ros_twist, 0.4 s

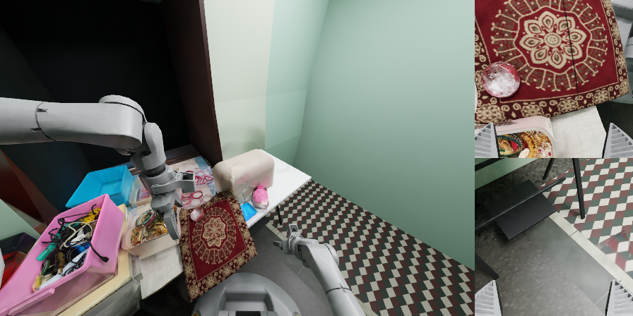R 429 -236 -200, 48 -2 -88, 0 -100 2, 119. L 335 259 185, 1 0 -100, -97 -25 -1, 118. Base. Camera 49 26 650, 83 2 -55, 1 -100 -2

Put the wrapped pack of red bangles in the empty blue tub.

right_twist: {linear: {x: 0.000, y: 0.000, z: 0.000}, angular: {x: 0.00, y: 0.00, z: 0.00}}
right_gripper: {position: 0.119}
left_twist: {linear: {x: 0.000, y: 0.000, z: 0.000}, angular: {x: 0.00, y: 0.00, z: 0.00}}
left_gripper: {position: 0.119}
cmd_vel: {linear: {x: 0.047, y: 0.015}, angular: {z: -0.079}}
